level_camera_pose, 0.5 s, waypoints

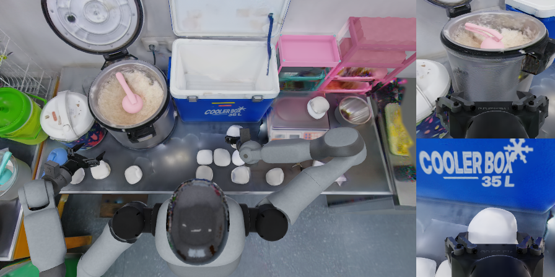R 160 1210 448, -9 81 57, 99 0 14, 87. L -483 1023 318, 29 57 76, 93 2 -37, 102. Camera 1308, 1 94 33, 100 -1 0
R540803362491581557599500514087 L379756330529557576593502463102

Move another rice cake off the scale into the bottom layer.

R524811362490582556598500518081
